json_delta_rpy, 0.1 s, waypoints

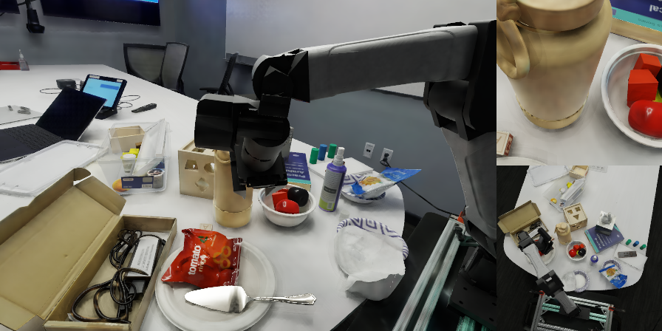R 361 243 160, 53 -46 -71, -58 -81 9, 41. Camera 74 569 429, 62 -65 -44, -70 -71 7

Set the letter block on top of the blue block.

{"arm": {"position": {"x": 11.8, "y": 28.8, "z": -12.6}, "rotation": {"roll": 0.6, "pitch": -1.3, "yaw": -1.3}, "grip": 0.55}}
